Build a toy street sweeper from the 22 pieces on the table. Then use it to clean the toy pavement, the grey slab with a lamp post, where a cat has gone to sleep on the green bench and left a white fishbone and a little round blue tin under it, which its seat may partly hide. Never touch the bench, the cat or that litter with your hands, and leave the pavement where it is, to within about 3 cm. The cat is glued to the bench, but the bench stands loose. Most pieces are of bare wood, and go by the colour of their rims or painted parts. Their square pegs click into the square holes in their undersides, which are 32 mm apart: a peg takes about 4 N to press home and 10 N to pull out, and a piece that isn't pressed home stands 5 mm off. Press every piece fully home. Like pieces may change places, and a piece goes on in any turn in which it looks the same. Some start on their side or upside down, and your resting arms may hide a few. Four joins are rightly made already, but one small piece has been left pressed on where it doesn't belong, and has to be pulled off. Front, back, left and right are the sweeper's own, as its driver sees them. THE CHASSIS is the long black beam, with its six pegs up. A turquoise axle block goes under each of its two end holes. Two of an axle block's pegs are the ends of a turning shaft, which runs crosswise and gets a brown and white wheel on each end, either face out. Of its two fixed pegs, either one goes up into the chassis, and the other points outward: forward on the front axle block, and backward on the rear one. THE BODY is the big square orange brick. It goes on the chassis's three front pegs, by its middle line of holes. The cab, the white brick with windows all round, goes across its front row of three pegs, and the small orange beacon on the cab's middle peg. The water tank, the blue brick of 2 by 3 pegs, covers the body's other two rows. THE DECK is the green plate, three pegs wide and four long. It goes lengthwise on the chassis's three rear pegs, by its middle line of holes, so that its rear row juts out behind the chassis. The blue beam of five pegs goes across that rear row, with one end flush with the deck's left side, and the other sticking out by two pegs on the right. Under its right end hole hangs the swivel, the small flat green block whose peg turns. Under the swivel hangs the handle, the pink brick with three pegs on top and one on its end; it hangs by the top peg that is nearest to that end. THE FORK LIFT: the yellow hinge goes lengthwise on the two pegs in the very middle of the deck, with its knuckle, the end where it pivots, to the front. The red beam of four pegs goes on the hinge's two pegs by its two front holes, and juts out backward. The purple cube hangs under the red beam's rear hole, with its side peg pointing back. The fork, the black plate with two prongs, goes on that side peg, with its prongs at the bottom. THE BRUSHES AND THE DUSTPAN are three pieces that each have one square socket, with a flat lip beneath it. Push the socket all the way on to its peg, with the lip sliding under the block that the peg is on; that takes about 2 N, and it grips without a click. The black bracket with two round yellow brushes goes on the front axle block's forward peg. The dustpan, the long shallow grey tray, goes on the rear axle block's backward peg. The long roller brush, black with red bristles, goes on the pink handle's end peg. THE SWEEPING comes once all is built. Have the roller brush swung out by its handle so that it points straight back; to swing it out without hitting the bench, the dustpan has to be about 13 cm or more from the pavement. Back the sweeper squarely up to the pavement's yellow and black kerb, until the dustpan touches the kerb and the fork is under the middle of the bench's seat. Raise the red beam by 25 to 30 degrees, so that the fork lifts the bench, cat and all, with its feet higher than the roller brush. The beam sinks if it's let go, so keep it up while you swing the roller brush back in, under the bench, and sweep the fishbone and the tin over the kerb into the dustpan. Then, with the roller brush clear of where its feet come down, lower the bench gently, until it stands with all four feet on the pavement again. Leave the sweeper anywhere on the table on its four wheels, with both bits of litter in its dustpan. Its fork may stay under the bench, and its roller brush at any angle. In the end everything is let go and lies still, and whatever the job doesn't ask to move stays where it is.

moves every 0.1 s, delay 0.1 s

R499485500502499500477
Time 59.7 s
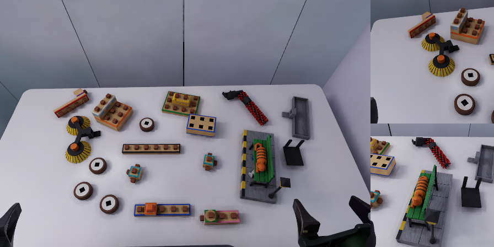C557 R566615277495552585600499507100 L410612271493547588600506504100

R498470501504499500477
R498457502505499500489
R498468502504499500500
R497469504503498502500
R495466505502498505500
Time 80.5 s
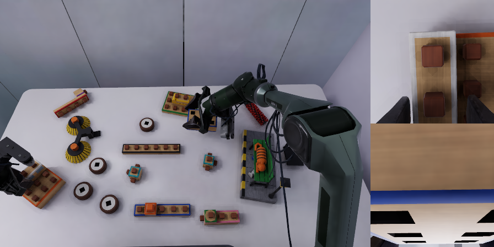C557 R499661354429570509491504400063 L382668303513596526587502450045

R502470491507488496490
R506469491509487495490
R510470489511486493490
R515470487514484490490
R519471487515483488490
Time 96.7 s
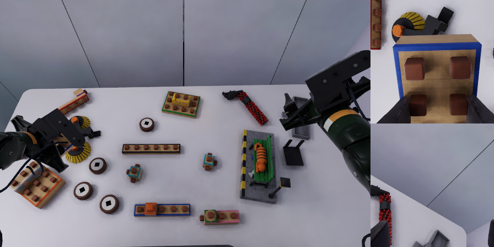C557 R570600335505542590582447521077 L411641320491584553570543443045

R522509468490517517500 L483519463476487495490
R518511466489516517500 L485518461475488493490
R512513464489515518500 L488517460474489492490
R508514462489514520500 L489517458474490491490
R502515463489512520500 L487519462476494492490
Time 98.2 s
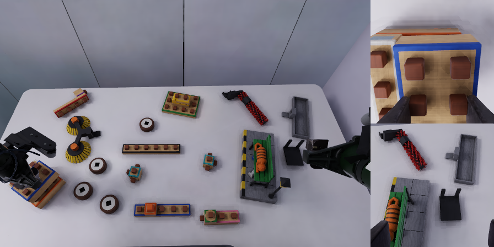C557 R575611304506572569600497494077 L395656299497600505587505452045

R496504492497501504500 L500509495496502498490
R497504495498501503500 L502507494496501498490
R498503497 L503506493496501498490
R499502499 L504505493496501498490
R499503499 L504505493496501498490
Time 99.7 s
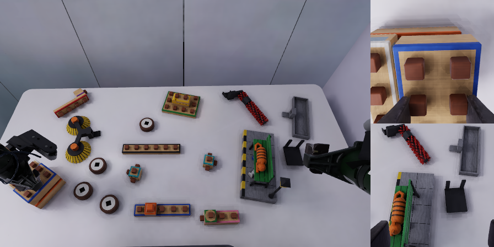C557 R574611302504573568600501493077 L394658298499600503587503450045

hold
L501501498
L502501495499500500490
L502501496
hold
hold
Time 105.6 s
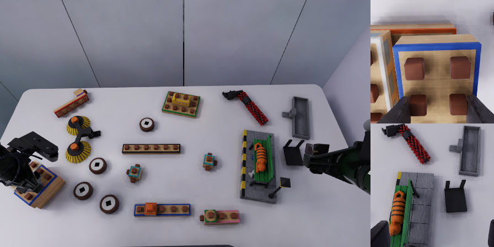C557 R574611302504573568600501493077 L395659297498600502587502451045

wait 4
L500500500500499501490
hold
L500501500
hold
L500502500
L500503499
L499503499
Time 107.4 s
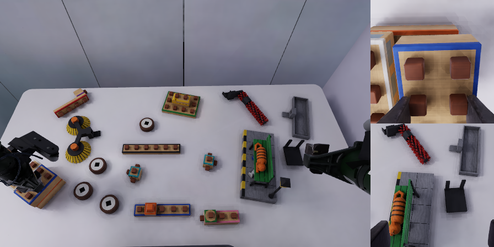C557 R574611302504573568600501493077 L395659297497600503587504451045

L500506497
L500506497
L499506497
L499505498
L499504498
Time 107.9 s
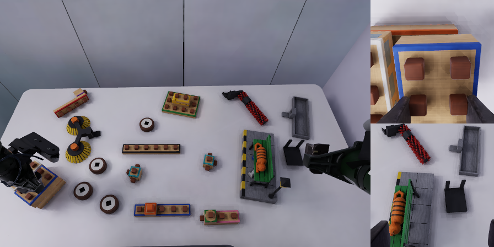C557 R574611302504573568600501493077 L395659297497600502587504451045

L500503498
L500503499
L500499499
L500494499
L500492499
L500491499
L500493499
L499496501
L499496501
L499495501
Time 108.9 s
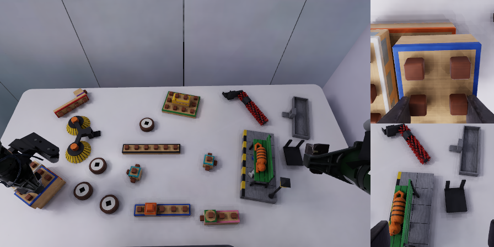C557 R574611302504573568600501493077 L395659296498600501587503451045

L499495501
L499496501
L499495501
L499495501
L499496501
L500496501
L500496501
L500497501
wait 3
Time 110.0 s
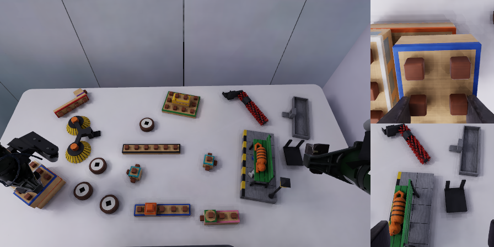C557 R574611302504573568600501493077 L395658297497600502587503451045

hold
L500501502
L500501503500499499490
L500502502
L500503501
L500504499
L500505499
L501505499
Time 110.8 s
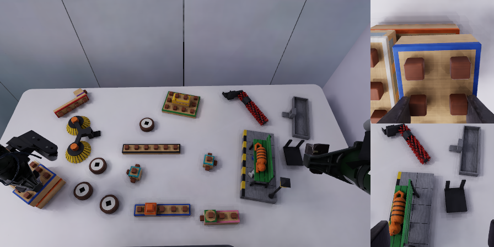C557 R574611302504573568600501493077 L395658297497600503587504452045

L501506499
L501507499
L501508498
L501509498
L501510498
L502509498
L502508498
L502507498
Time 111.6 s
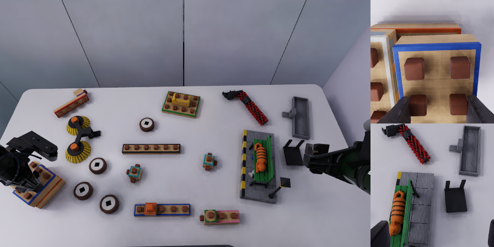C557 R574611302504573568600501493077 L394658297497600502588504452045

L502507498
L502507498
L502505498
L501504499
L501504499
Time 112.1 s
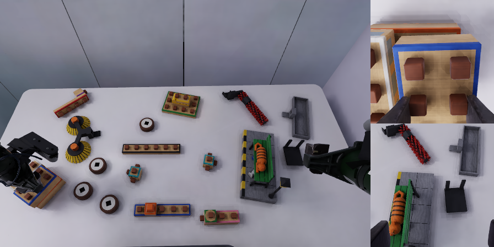C557 R574611302504573568600501493077 L394659297497600502587503452045

L502503499
L502499499
L501494499
L501492499
L501491499
L501493500
L501496500
L501496501
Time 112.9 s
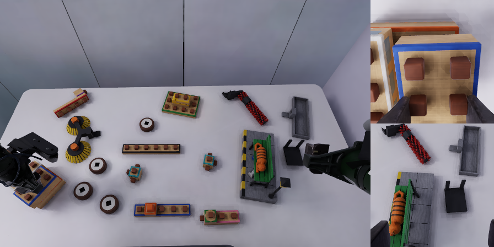C557 R574611302504573568600501493077 L394659297498600501587503452045

L501495501
L500495501
L500495501
L500495501
L501495501
L500496501
L500496501
L500496501
L500497502
L500499501
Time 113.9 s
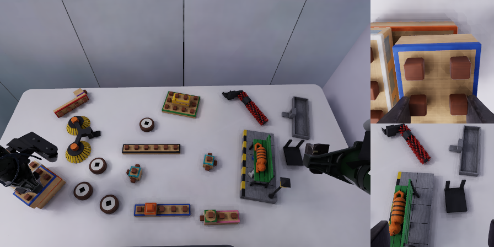C557 R574611302504573568600501493077 L395658296498600501588502452045

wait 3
L501500500
L502501499
L502501499
L502501499
L502502498
L502502498
L502502498
L502501499
hold
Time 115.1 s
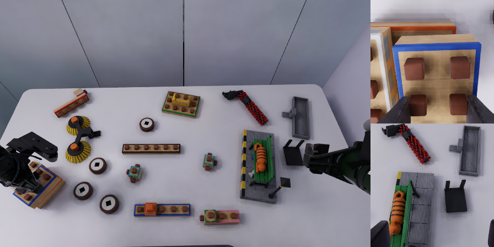C557 R574611302504573568600501493077 L395658296498600502588503452045

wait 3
L500501502
L500501504
L500501504
L499502504
L498502503
L498502502
L498503502
L498504502
L498505502
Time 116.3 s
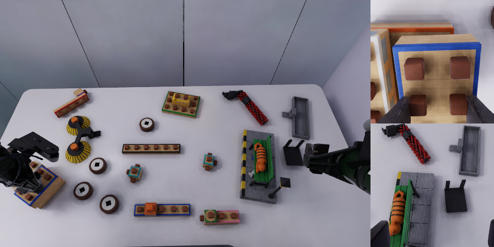C557 R574611302504573568600501493077 L396658296498600502588503452045

L498506501
L498507500
L498507499
L498506500
L498505500
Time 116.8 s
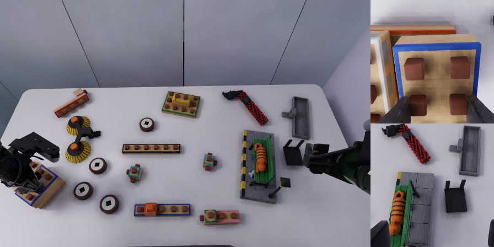C557 R574611302504573568600501493077 L395659297498600502588503452045

L498504500
L498504500
L498504500
L499504500
L499504500
L499504500
L499499500
L499495501
L499493500
L498491501
L498495501
L498498501
L498499501
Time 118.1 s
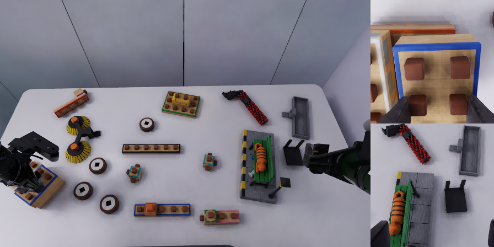C557 R574611302504573568600501493077 L395659297498600502588503452045

L499498501
L499498501
L499498501
L499498501
L499498501
L499498501
L499498501
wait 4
L500501498
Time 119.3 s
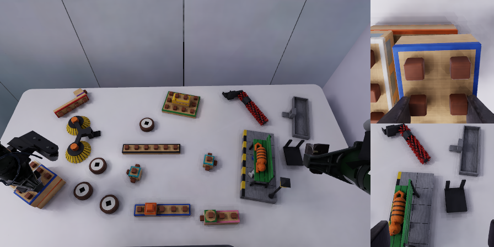C557 R574611302504573568600501493077 L395658297498600502588503452045

L499501497
L500501497
L500501498
L501501498
L501501498
L501501498
L501501498
hold
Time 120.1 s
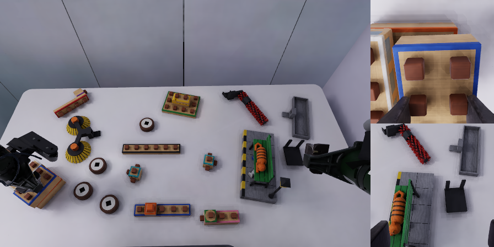C557 R574611302504573568600501493077 L395658297498600502588503452045

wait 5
L500500501
hold
hold
hold
hold
L500500503
L500500504
L500501504
L499501504
L499501503
L499502503
L499502503
L499503502
L499504502
L499505502
L499506501
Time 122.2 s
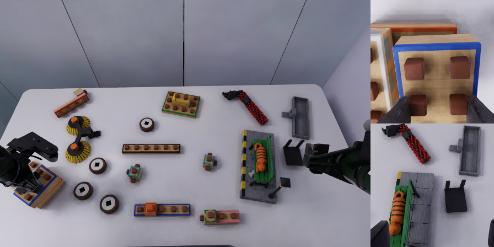C557 R574611302504573568600501493077 L395659297498600502588503452045

L500507500
L500506500
L500505499
L500504499
L500504499
L500505499
L500504499
L500504499
L500504499
L500499500
L501495500
L501493499
L500491499
L499494500
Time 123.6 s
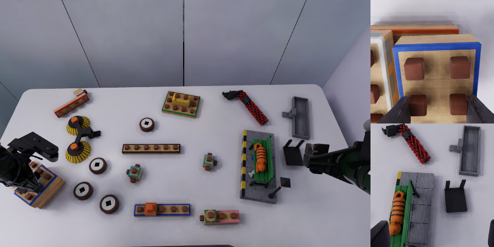C557 R574611302504573568600501493077 L395659297498600502588503452045

L499497501
L500497502
L500497502
L500497501
L499497501
L499497501
L500497501
L500497501
L499497502
L499497501
L500498501
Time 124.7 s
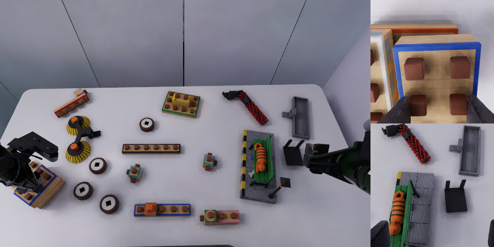C557 R574611302504573568600501493077 L395659297498600502588503452045

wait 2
L500499498
L501500497
L501500497
L501501497
L501502497
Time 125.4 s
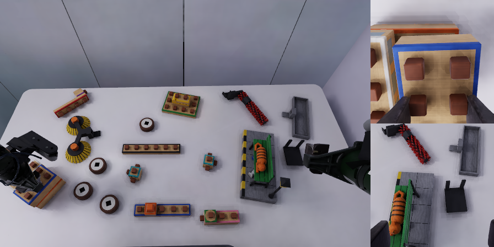C557 R574611302504573568600501493077 L395658297498600502588503452045

L501502497
L501502497
L501502497
L501501497
hold
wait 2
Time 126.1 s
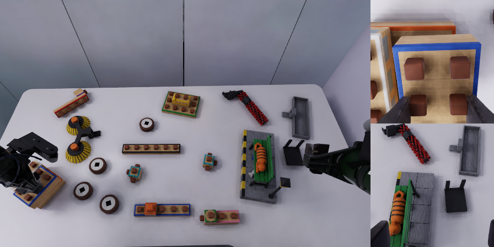C557 R574611302504573568600501493077 L395658296498600502588503452045

hold
L500500502
L500500504
L500501503
L499501503
L499501503
L499502502
L499502502
L499503501
L499504501
L499504501
L499505501
L500506500
L500505499
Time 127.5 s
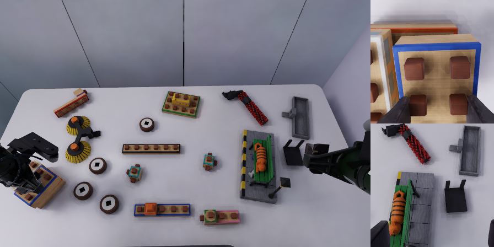C557 R574611302504573568600501493077 L395659297498600502588503452045

L500504498
L500504498
L500504499
L500504499
L500504499
L500504499
L500504499
L501499499
L501495499
L501493499
L501491499
L500494499
L500497500
L499497501
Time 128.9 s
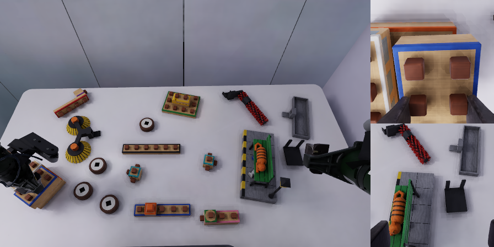C557 R574611302504573568600501493077 L395659296498600501588502452045

L500497501
L500497501
L500496501
L500496500
L500496500
L500497501
L500497501
L500497501
L499498501
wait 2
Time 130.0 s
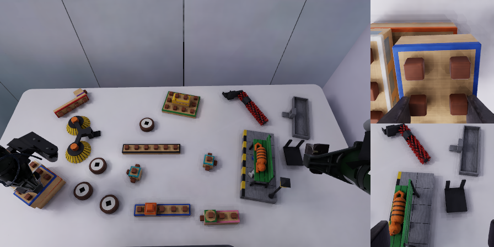C557 R574611302504573568600501493077 L395659297498600502588503452045

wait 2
L501500501
hold
L501501501
hold
L501502500
L500502499
L500503499
L500503499
L500504499
L500506499
L500507499
L501508498
L501507498
L501507498
L501507498
L501506498
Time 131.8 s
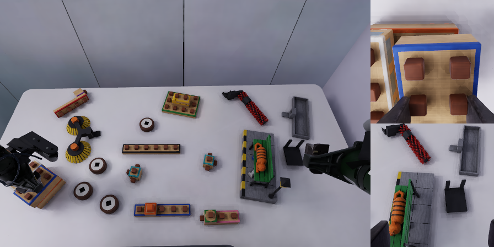C557 R574611302504573568600501493077 L395659297498600502588503452045

L500505498
L500503498
L500503498
L501503498
L501503499
L501499499
L500494499
L501492500
L502491503
L501493503
L501496504
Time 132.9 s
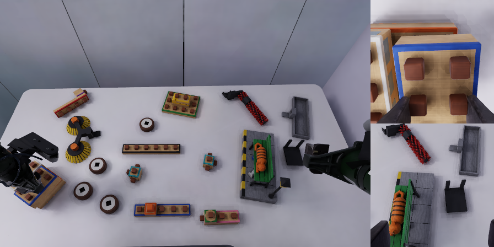C557 R574611302504573568600501493077 L395659297498600502588503452045

L501497503
L501497503
L501496503
L501496503
L501496503
L501496503
L501497501
hold
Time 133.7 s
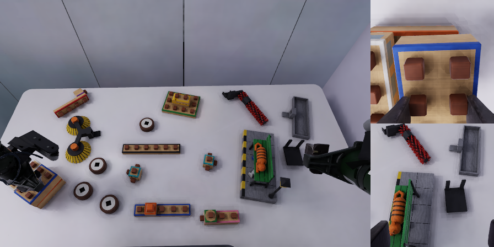C557 R574611302504573568600501493077 L395658298498600502588503452045

hold
hold
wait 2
L500499502500499500490
L501500503
L500500502
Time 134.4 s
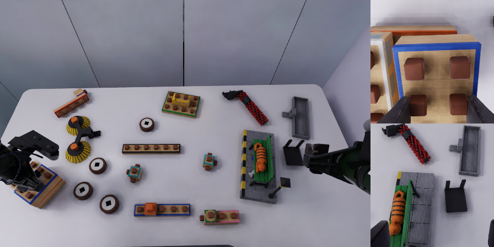C557 R574611302504573568600501493077 L395658298498600502588503452045

L500502501
L500503499
L500503499
L499504499
L499504499
L499505498
L499507498
L499508498
L499509497
L499508497
L499507498
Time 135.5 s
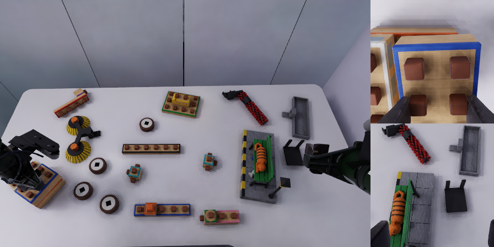C557 R574611302504573568600501493077 L395658298498600502588503453045

L499506498
L499506498
L499506498
L499505498
L500503498
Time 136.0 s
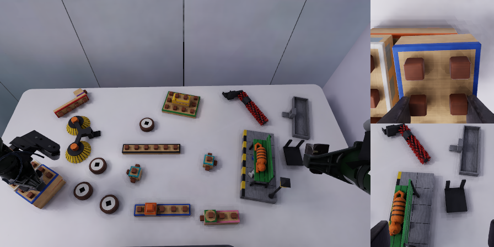C557 R574611302504573568600501493077 L395659298498600502588503453045

L500503498
L500503498
L500498498
L501494498
L500492496
L499490495
L499493495
L500496497
L500497498
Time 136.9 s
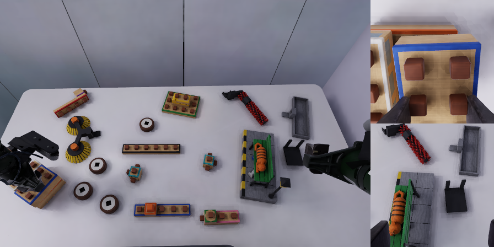C557 R574611302504573568600501493077 L395659297498600501588502453045

L500497500
L500496501
L500496501
L500496500
L500496500
L500496501
L500497501
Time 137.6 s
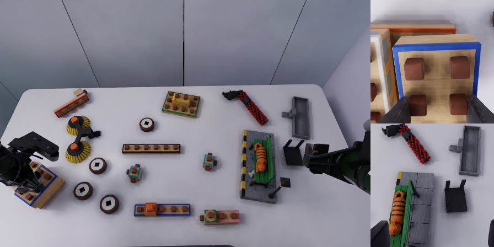C557 R574611302504573568600501493077 L395659297498600501588502453045

L500498500
hold
hold
hold
hold
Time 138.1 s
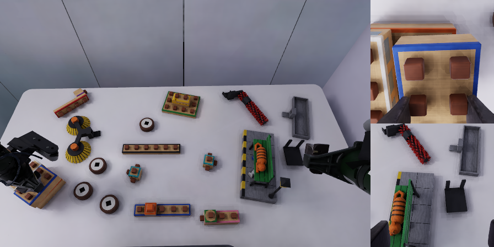C557 R574611302504573568600501493077 L395658297498600502588503453045

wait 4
L500500502
L500501502
hold
L499502501
L499502500
L499503500
L499503500
L499504500
L500505500
L500506499
L500508499
L500507499
L500507499
L500506499
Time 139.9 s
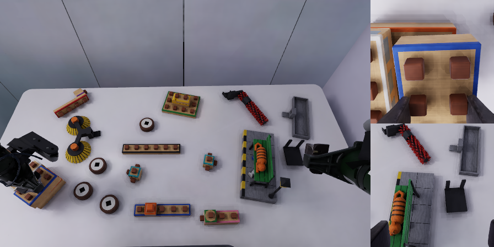C557 R574611302504573568600501493077 L395658296498600502588503453045

L500506499
L500506499
L500506499
L500505499
L500503499
L500503499
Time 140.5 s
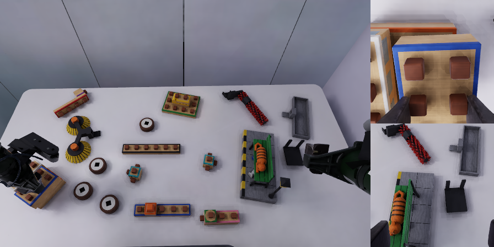C557 R574611302504573568600501493077 L395659296498600501588502452045

L500503499
L500498500
L500494500
L500492502
L499490505
L499493505
L500497504
L500499502
L500498502
L500497502
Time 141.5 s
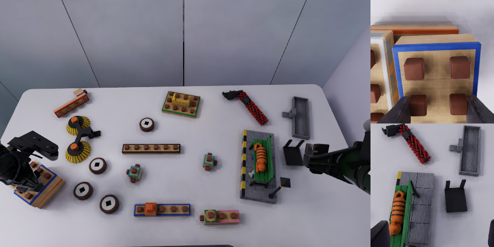C557 R574611302504573568600501493077 L395659297498600501588502452045

L500496502
L500496502
L499497502
L500497501
L500498500
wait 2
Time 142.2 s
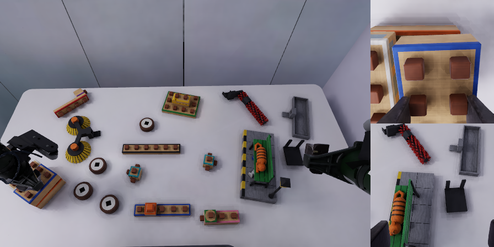C557 R574611302504573568600501493077 L395658298498600501588502452045

hold
hold
L501500501501500501490
L502500502
L502501502
L501501501
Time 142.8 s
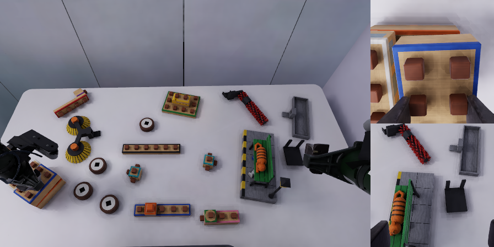C557 R574611302504573568600501493077 L395658298498600501589502454045

L500502500
L500502499
L500503499
L500503499
L500504499
L500505499
L500506499
L500507498
L500506498
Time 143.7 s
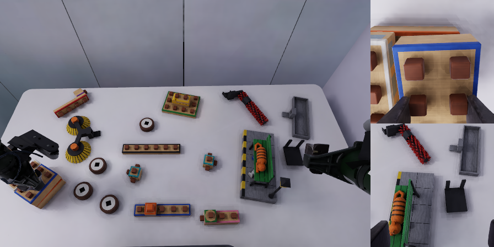C557 R574611302504573568600501493077 L395659298498600502589503454045

L500506498
L500505499
L500505499
L500504498
L500504498
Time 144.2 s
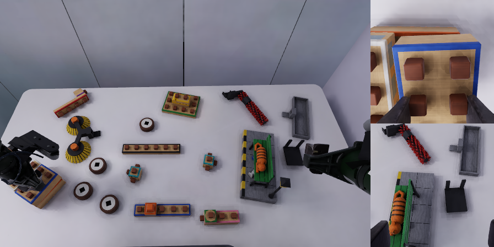C557 R574611302504573568600501493077 L395659298498600502589503454045

L500504498
L500503499
L500503499
L500503499
L500498499
L500494500
L500492500
L499490500
L499493501
L499495502
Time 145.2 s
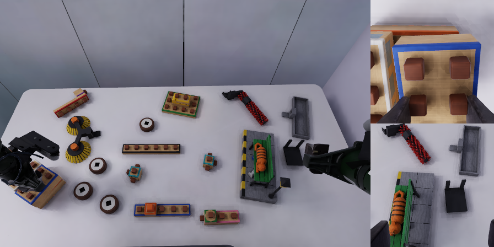C557 R574611302504573568600501493077 L395659297498600501589503454045

L499496502
L499495502
L499495502
L499496502
L499496502
L499496502
L499496502
L499496501
L500498500
hold
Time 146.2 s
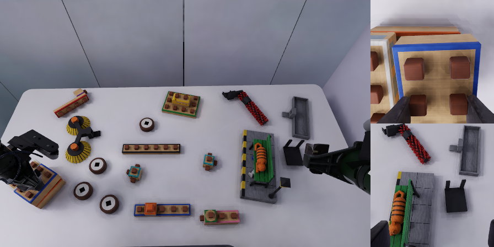C557 R574611302504573568600501493077 L395658298498600502588503453045

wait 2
L500500500
L500501501
L500502501
L500502501
L500502501
L499503500
L499503500
L499504500
L499505499
L499506499
L499507499
L499508498
L500508498
L500507497
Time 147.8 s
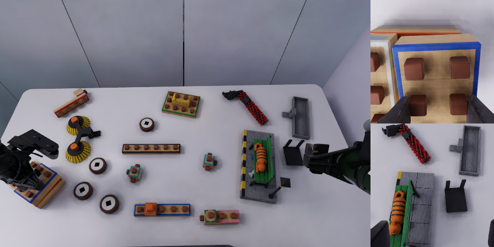C557 R574611302504573568600501493077 L395658298497600503588504453045

L500507497
L500506497
L500506497
L499505498
L499503499
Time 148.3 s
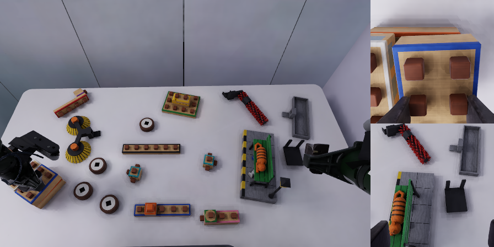C557 R574611302504573568600501493077 L395659298498600502588503453045

L500503499
L500503499
L500499499
L500494499
L502492498
L504491496
L504493497
L503496498
L502497498
L502497499
L502496500
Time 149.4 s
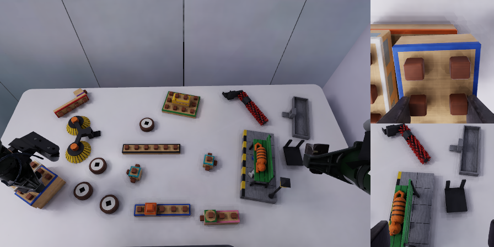C557 R574611302504573568600501493077 L395659297498600501588503453045

L502496500
L502496500
L502496500
L501496500
L501496500
L501497500
hold
